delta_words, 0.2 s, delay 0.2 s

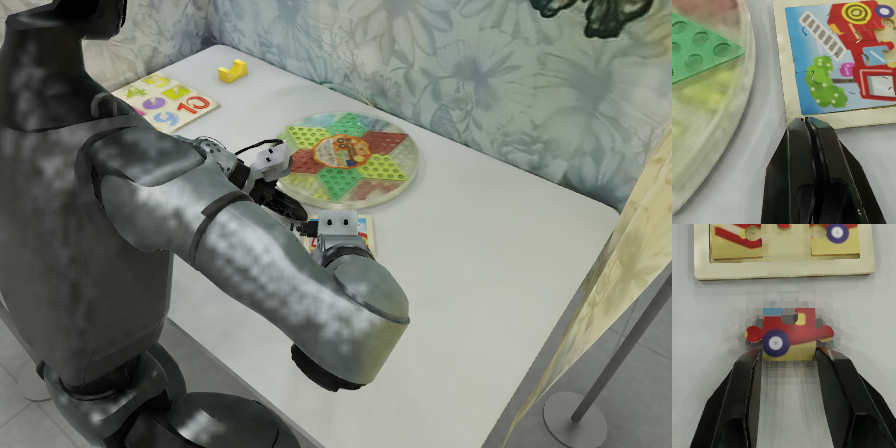R 5 559 453, 3 82 57, 100 0 -4, 28. L -55 565 604, 82 57 -9, -11 1 -99, 0. Camera 579, 0 70 72, 100 0 0

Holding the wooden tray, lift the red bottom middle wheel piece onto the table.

R left 5 down 7 tipnear 1 tipleft 1 open 13 L left 5 down 7 tipnear 1 tipleft 2
